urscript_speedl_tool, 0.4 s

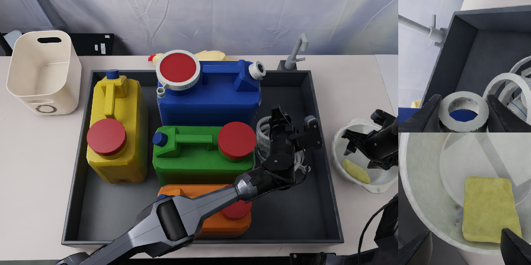R 452 791 298, -2 100 6, 84 5 -54, 62. L 240 745 385, 25 52 82, 35 74 -57, 40. Camera 920, 1 91 42, 100 -1 0

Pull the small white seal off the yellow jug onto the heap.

speedl(in_tool([0.003, 0.030, 0.015, -0.06, -0.04, 0.02]), a=5) # right
rq_move(96) # right
speedl(in_tool([-0.012, 0.026, 0.021, -0.01, -0.01, -0.01]), a=5) # left
rq_move(255) # left
